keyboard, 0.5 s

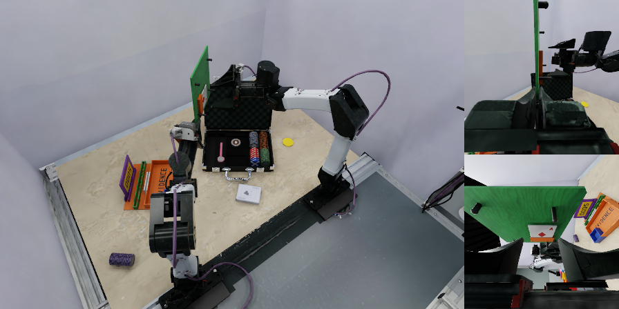R -54 637 764, -100 -2 -2, -2 100 -5, 81. L -112 676 672, 17 -39 91, 98 0 -18, 5. Camera 980, 1 78 62, 100 -1 0

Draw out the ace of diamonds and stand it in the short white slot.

R> a14 L> x5
